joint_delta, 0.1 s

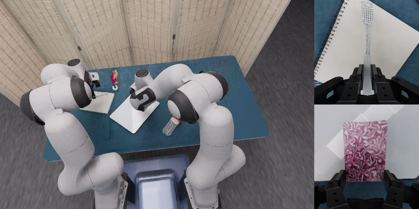R joints 24 22 8 -126 -4 148 -59, 467 45 77, -1 1 -100, 75 -66 -2, 54. L joints 19 23 -4 -121 2 146 42, 564 400 95, 2 0 -100, -96 -29 -2, 11. Camera -166 -17 1122, 52 -1 -85, -5 -100 -2

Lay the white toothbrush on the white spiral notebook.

R505545495515473531476489 L500565504551510500522489
